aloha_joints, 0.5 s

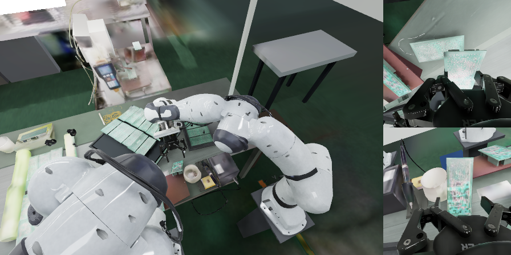R joints 44 55 -16 -75 38 77 33, 373 94 69, -82 4 -57, 18 96 -19, 87. L joints 63 -13 -31 -166 -60 147 122, 308 466 99, 30 -23 -93, 62 79 0, 57. Camera -52 179 956, 55 -22 -81, -38 -93 0
[1.107, -0.230, -0.539, -2.891, -1.040, 2.563, 2.127, 0.65, 0.770, 0.961, -0.280, -1.317, 0.671, 1.344, 0.570, 1.00]

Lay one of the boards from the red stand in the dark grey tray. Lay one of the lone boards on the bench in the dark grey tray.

[1.107, -0.230, -0.539, -2.891, -1.040, 2.563, 2.127, 0.19, 0.765, 0.973, -0.275, -1.304, 0.671, 1.339, 0.572, 1.00]
